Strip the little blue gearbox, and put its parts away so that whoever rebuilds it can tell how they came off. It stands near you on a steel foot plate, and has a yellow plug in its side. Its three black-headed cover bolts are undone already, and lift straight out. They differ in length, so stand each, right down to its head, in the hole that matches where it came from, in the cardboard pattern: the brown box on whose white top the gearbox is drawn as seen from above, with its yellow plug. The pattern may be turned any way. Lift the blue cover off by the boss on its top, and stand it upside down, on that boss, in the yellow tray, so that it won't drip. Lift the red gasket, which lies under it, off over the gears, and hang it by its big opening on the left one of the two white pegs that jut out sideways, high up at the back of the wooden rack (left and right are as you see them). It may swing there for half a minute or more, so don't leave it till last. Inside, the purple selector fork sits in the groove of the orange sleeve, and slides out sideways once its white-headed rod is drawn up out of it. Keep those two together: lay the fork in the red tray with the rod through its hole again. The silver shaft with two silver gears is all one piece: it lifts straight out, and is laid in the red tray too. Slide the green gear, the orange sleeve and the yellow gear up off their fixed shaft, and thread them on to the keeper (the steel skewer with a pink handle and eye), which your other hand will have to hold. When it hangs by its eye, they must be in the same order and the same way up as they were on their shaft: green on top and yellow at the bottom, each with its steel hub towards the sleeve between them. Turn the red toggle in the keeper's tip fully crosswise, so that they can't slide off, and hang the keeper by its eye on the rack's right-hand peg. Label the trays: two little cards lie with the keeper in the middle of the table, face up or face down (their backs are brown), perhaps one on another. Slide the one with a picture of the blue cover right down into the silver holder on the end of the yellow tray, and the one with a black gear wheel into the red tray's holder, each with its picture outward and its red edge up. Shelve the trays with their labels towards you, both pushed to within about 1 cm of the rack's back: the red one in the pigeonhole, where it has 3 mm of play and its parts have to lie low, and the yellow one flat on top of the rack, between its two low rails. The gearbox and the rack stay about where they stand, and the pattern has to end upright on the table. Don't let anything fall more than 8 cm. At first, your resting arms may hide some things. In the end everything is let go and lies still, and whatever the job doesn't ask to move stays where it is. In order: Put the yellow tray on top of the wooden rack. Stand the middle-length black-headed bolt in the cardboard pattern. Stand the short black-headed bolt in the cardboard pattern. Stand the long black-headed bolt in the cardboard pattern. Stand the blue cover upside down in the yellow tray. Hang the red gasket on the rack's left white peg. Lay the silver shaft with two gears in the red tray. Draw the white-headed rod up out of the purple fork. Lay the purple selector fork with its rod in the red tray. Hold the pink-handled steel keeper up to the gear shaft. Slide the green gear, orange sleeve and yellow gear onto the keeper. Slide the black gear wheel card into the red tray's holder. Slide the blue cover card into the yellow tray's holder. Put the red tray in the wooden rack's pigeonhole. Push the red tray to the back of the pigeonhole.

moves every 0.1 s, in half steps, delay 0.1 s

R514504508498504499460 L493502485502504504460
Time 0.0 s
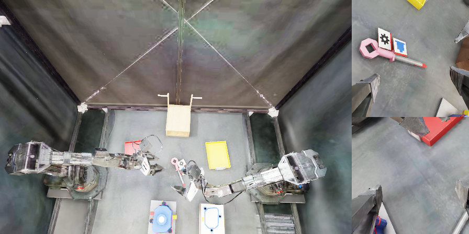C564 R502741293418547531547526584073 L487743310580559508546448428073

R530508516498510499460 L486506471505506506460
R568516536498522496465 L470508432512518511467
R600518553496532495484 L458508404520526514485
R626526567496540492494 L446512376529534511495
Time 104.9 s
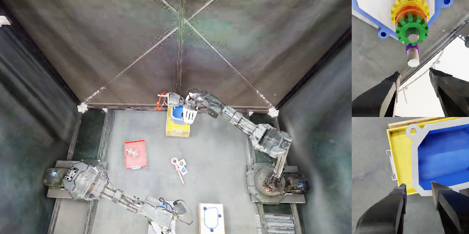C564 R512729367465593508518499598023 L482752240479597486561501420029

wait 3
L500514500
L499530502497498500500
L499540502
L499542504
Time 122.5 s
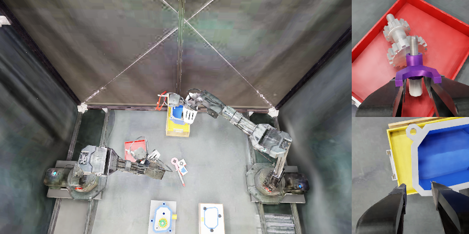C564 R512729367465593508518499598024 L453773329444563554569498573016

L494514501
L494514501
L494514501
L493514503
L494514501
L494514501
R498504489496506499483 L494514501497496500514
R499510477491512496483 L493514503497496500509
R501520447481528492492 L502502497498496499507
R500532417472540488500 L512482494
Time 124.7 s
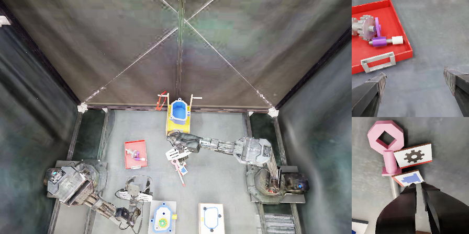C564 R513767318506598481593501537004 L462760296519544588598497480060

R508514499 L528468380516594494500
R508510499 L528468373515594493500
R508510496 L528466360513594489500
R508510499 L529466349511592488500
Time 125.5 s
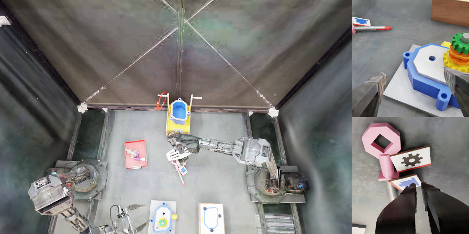C564 R514769318507598480593500537004 L472757256588530537539501408060

L518510498
L511500498
L508494496
L506492495
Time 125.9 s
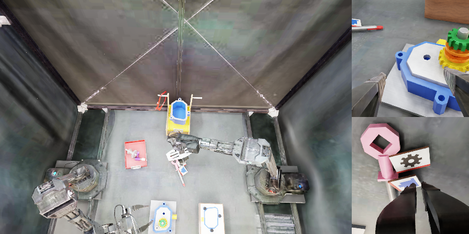C564 R514770318508598481593500537004 L475760256589530535536501407060

L505492496
L505492496
L505494496
L504494498
L502496497
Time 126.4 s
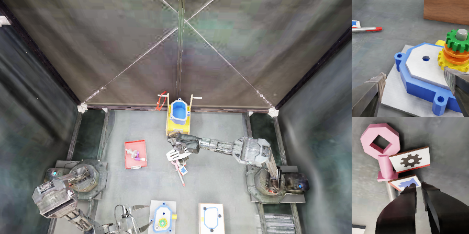C564 R514770318508598481593500537004 L475760255589529534536501407060

L502496497
L502498497
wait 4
R497506500
R495510504
R495512504498500499500
R492512504
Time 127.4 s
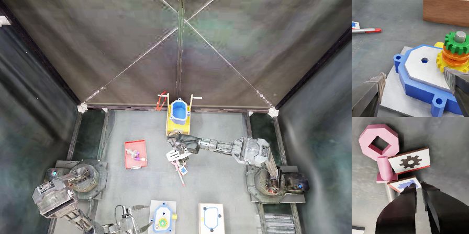C564 R514771318509598480593499537004 L475759255589529534536501407060

R487512505
R487508505499500502500
R487508505
R484510506498500503500
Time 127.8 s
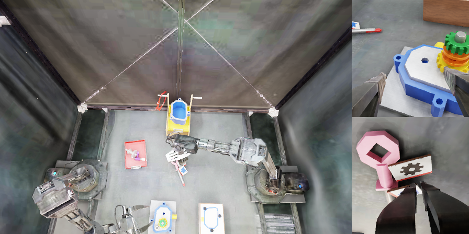C564 R514774318510597480593498537004 L475759255589529534536501407060

R487506505
R488506506
R488508506
R490510507
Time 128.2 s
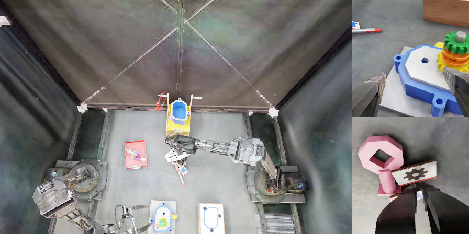C564 R513776318511597478593498537004 L475759255589529534536501407060

R491510506
R493508507
R495512507
R495506507
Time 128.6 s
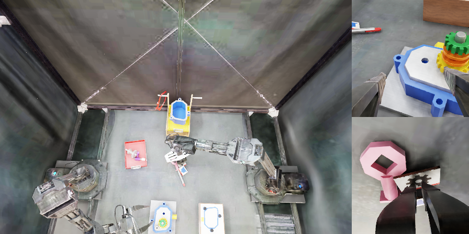C564 R512778318510597479593499537003 L475759255589529534536501407060

R500500500500500500500
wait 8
R506504502
R511506505
R515506506
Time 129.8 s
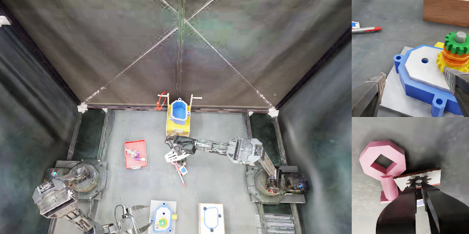C564 R512778318509597479593499537003 L475759255589529534536501407060

R520504509
R520500514
R521502519
R519500525
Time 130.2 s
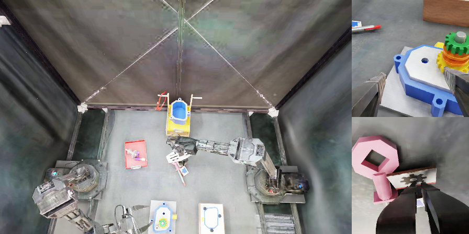C564 R514779317510597478593499537003 L475759255589529534536501407060

R518500530
R515500528
R513500526
R513500526
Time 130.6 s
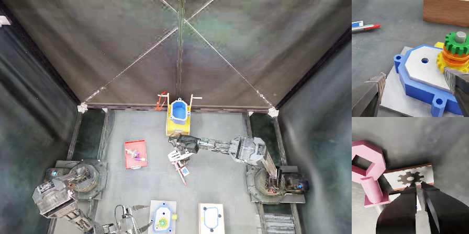C564 R517779319510597478593499537003 L475759255589529534536501407060

R511502523
R509500519
R509500519
R507498517
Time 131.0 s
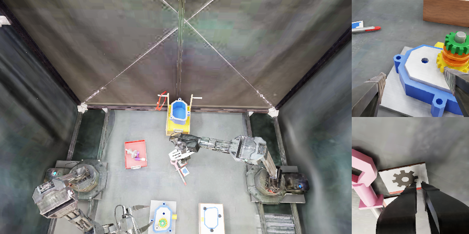C564 R517779320510597478593499538003 L475759255589529534536501407060

R507498517
R500500500500500500500
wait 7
R500486500
R498472499
R481462492502496501527
R457448484504492505527
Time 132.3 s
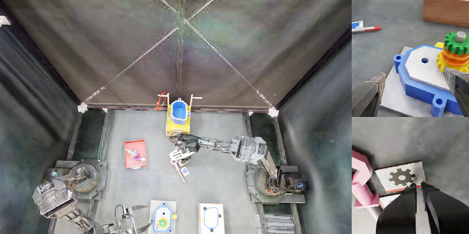C564 R518779320512597477592497538009 L475759255589529534536501407060

R436454477504488508516
R425468464504486508500
R438486466504488505500
R454490475504490505500
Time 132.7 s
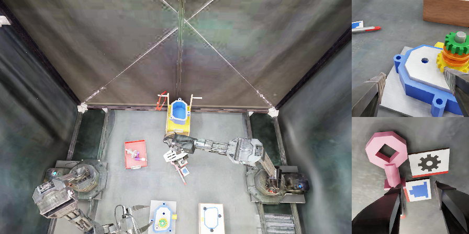C564 R510773318511597480590499544030 L475759255589529534536501407060

R470490486502494504500
R481490492
R487492494
R489492495
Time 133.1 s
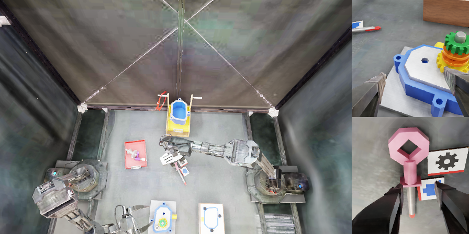C564 R507773316511598481589499546030 L475759255589529534536501407060

R487490494
R487490494
R490494493
R495496494
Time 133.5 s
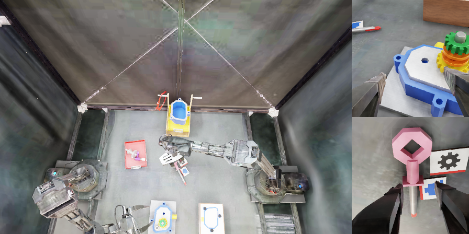C564 R506772316510598481589500546030 L475759255589529534536501407060

hold
hold
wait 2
R500518500
R499532502500502503500
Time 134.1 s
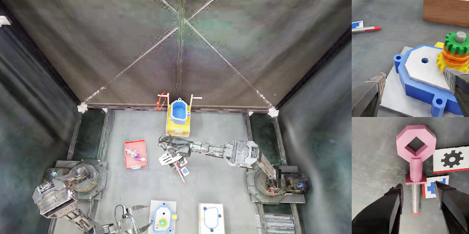C564 R505772315510598482588500547030 L475759255589529534536501407060

R502542501
R506546499
R508532499
R508518499
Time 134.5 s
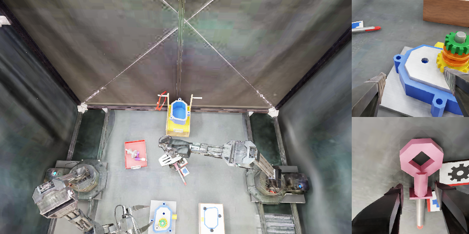C564 R504777315508598482589501546030 L475759255589529534536501407060

R507510500
R510508500
R510508500
R508506499
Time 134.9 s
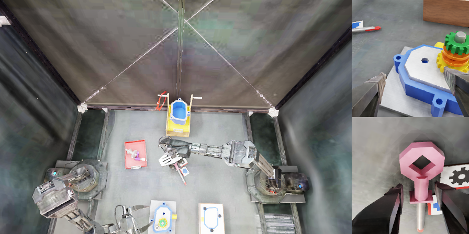C564 R504778315508598482589501545030 L475759255589529534536501407060

R506504499
R504502501
hold
hold
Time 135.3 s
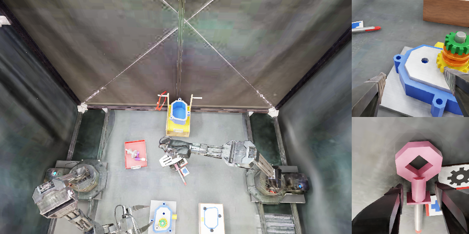C564 R505779315509598482589500546030 L475759255589529534536501407060

hold
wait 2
R499500502500502500470
R500500500500502500470
R502500501500502500484
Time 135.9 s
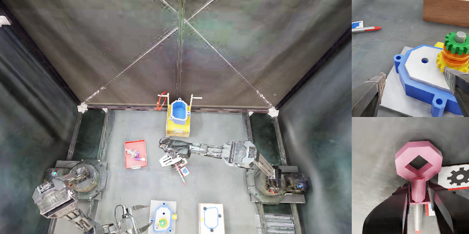C564 R505779315509598482589500546015 L475759255589529534536501407060

R500500500500500500487
R500500500500500500487
R500500500500502500487
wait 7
R500484500
R500468497500500500490
R492428480507488515490
R483392461514478529490
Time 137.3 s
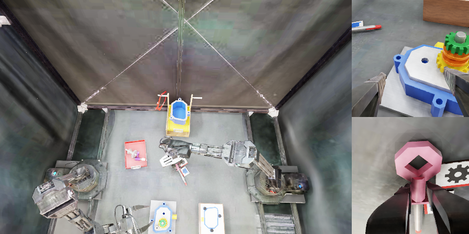C564 R506778315510598481589500545013 L475759255589529534536501407060

R472380429523460548490
R468392404529446560490
R467402394531442566490
R470406393530442568490
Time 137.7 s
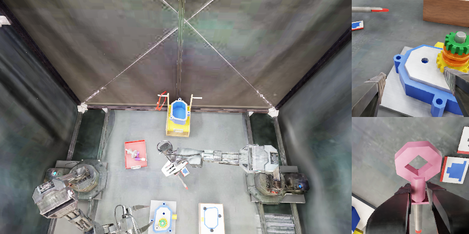C564 R502760303485599494574516566013 L475759255589529534536501407060

R470408400528442568490
R469408402528442568490
R468406396526444570490
R469406392526444570490
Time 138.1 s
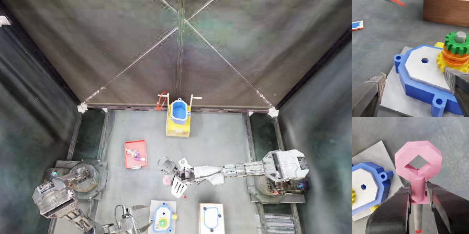C564 R497745285447585497537526589013 L475759255589529534536501407060

R469402388527444573490
R468402386526446575490
R469402388522450572490
R471406392520454568490
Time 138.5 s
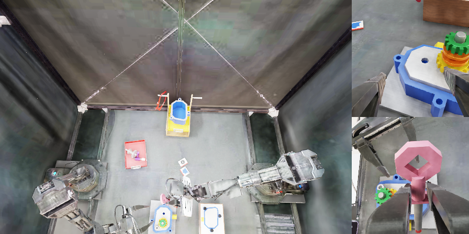C564 R492728266419556485495519598013 L475759255589529534536501407060

R477422408517464559490
R482432421513470551490
R485454445507482535490
R489476460505488521490
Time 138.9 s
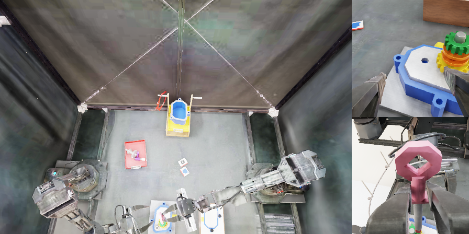C564 R488714251409528470470503595013 L475759255589529534536501407060

R492506477503492510490
R493524485502496504490
R494546491
R493562493
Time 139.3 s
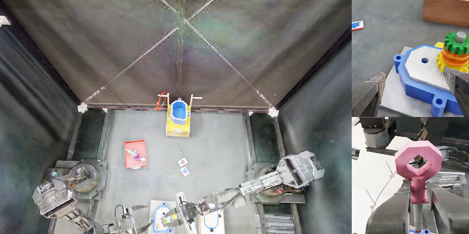C564 R488714248408522467466500594013 L475759255589529534536501407060

R493556493
R496542492
R497524490
R496514492
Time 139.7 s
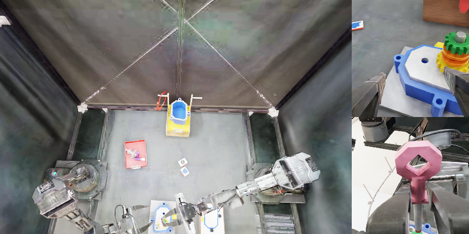C564 R487721248408522467466500594013 L475759255589529534536501407060

R497512490
R497510490
R497508493
R496508492
R497506493
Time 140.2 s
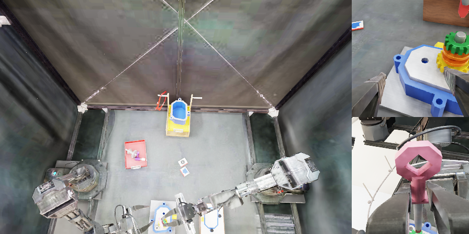C564 R487722248408522467466500594013 L475759255589529534536501407060

R498502496
R497496498
R498496499
R498496499
R498496499
R498496499
R498496499
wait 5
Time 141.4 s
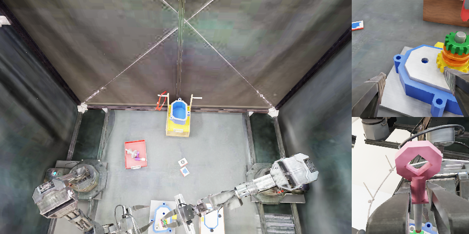C564 R487723247408522467466499594013 L475759255589529534536501407060

hold
L507502483
L514504463
L531510439
L545516422500502503500
L556526452
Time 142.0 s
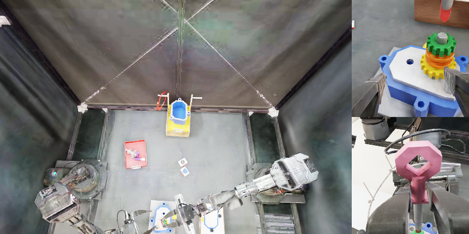C564 R487723247408522467466499594013 L479761248589529535536501407060

L562534488
L556528515
L547518516
L527506507
